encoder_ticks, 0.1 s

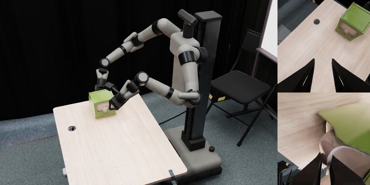R joints -37 41 -43 -75 -85 -45 -3, 517 -167 49, 34 51 -79, 0 84 55, 13. L joints -21 47 -4 -127 7 70 -63, 519 194 241, 38 -47 -80, -78 -63 0, 39. Camera 846 1495 1245, -28 -77 -56, -94 34 0
1629,2518,1555,1198,1086,1530,2010,13,1812,2578,2002,606,2125,2846,1337,39

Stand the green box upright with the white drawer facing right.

1639,2509,1553,1201,1079,1540,2011,0,1812,2578,2002,606,2125,2846,1337,40
